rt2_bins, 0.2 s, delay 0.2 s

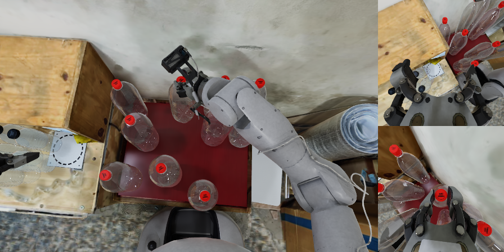R 548 82 348, 52 56 -64, 74 -68 0, 30. L 320 442 466, 66 -39 -64, -50 -87 1, 121. Camera 227 38 974, 27 1 -96, 5 -100 0

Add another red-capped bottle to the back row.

0 132 124 123 128 128 125 220 128 128 128 128 128 128 0
